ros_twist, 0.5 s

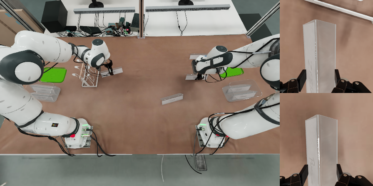R 446 -494 38, -1 1 -100, 100 0 -1, 60. L 490 289 63, 0 1 -100, 96 27 0, 60. Camera -53 22 936, 35 1 -94, -1 -100 -1

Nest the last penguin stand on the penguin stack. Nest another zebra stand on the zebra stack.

right_twist: {linear: {x: 0.001, y: -0.076, z: 0.157}, angular: {x: 0.00, y: -0.01, z: 0.11}}
right_gripper: {position: 0.021}
left_twist: {linear: {x: -0.001, y: 0.012, z: 0.206}, angular: {x: 0.01, y: 0.01, z: -0.01}}
left_gripper: {position: 0.020}
